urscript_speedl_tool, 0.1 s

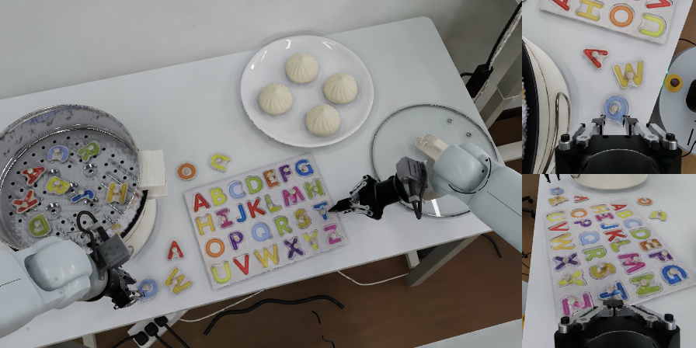R 153 1057 399, -72 70 -1, -2 -1 100, 0. L -247 1035 225, 17 98 12, 60 -1 -80, 25. Camera 1071, 0 91 42, 100 0 0

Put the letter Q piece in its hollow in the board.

speedl(in_tool([0.000, 0.000, 0.000, 0.00, 0.00, 0.00]), a=5) # right
rq_move(255) # right
speedl(in_tool([0.021, -0.004, 0.029, 0.00, 0.00, 0.00]), a=5) # left
rq_move(179) # left
